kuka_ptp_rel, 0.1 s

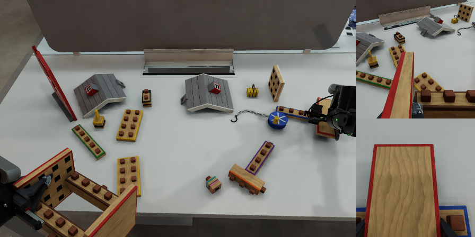R joints -15 126 87 -5 3 3, 557 -455 35, 68 -22 -70, -32 -95 0, 63. L joints 35 40 34 -29 58 31, 245 297 221, 84 -45 -31, -48 -88 -1, 16. Camera -1 -1 701, 64 4 -77, 2 -100 -3

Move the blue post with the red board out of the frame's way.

R: PTP_REL {A1 -0.01, A2 -0.04, A3 0.05, A4 -0.04, A5 0.00, A6 -0.01}
R: GRIP(22.1)
L: GRIP(0.0)
